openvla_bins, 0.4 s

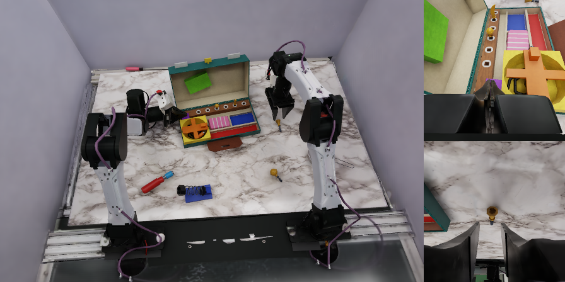R 267 -105 1014, 2 50 86, 98 -18 9, 33. L -113 -108 1008, 94 -20 26, 30 87 -39, 0. Camera 890, -2 -48 -88

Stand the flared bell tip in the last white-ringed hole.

129 128 141 132 134 139 96 128 128 128 128 128 128 0
